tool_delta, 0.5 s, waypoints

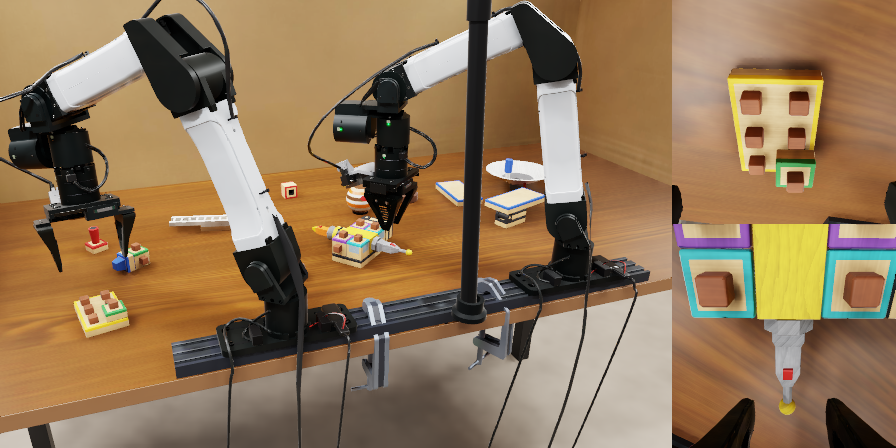R 97 430 994, 2 100 -1, 53 -1 85, 35. L -385 420 835, 9 98 -18, 84 2 54, 94. Camera 517, 0 40 92, 100 1 0

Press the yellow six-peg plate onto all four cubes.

R505499496500502500501 L493492524497493502501
